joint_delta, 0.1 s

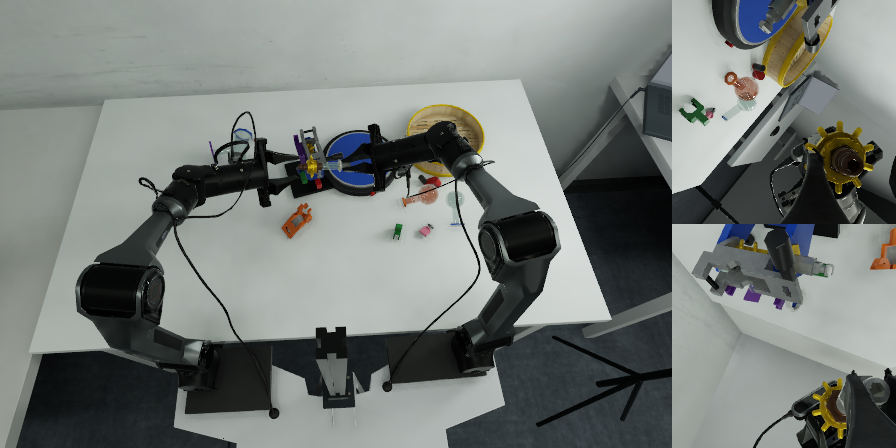R joints 10 100 -76 64 58 58, 372 -53 214, 20 82 -53, -93 -2 -38, 14. L joints -8 90 -58 -84 51 -14, 360 71 231, 39 -84 -37, 62 -5 79, 40. Camera -144 -4 924, 46 -1 -89, -6 -100 -1

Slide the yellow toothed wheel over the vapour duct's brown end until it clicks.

R500500500500500500486 L515487503520521487501
